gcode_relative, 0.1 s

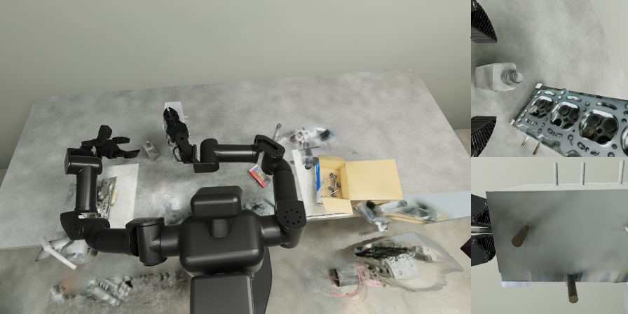R 572 204 396, 94 35 0, -34 94 8, 7. L 539 432 187, 47 -57 -67, -77 -64 0, 86. Camera -176 -46 1277, 48 -3 -88, -9 -100 -2

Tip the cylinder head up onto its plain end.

T1 G91 G1 X0.0 Y3.0 Z-0.2 A-0.5 B-0.1 C0.7 S0.0
T2 G91 G1 X0.0 Y0.0 Z0.0 A0.0 B0.0 C0.0 S87.0
